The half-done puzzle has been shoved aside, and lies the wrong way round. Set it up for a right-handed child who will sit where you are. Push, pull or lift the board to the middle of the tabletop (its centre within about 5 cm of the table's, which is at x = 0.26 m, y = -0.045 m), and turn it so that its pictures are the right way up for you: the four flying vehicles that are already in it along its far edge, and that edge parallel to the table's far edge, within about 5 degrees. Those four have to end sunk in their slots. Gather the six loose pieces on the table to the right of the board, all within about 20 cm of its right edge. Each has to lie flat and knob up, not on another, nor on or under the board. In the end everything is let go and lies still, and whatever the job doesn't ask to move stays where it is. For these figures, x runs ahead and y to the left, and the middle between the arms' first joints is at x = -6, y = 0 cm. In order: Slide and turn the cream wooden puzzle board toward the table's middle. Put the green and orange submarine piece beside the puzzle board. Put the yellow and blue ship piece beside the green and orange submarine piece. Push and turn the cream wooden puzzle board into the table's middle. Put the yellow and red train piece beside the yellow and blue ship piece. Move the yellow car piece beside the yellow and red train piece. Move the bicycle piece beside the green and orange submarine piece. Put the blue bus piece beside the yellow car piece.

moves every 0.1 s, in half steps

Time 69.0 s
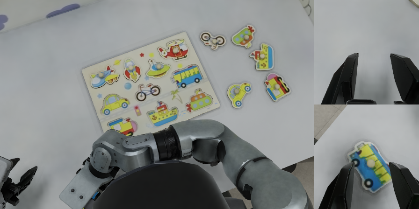C576 R461665239461574446420501560039e525630267 L431658256529575560591499458039e444629193

R498498499
hold
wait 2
R497516497
R496532494
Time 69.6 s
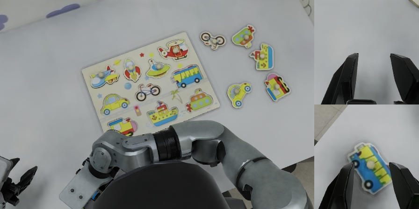C576 R461666238460574445420502560039e525631266 L431658256529575560591499458039e444629193

R494546493500500500492
R494550493502500501492
R496540494502500501493
R498532495
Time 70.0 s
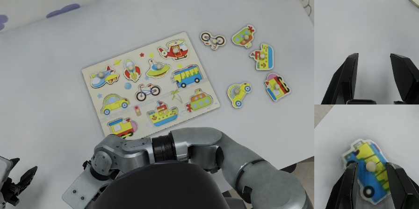C576 R460673237460574446421502561031e524633264 L431658256529575560591499458039e444629193

R500518496503498499469
R500510496501498498470
R502504496500498500484
R503504499500498500489
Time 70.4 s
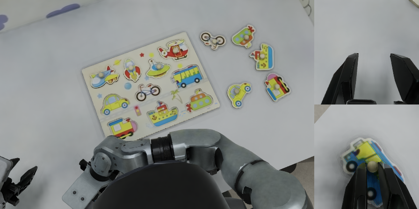C576 R460674237460574446421501561012e524633263 L431658256529575560591499458039e444629193

R504504500501498498489
R504504500501500498489
R504490500
R502476501
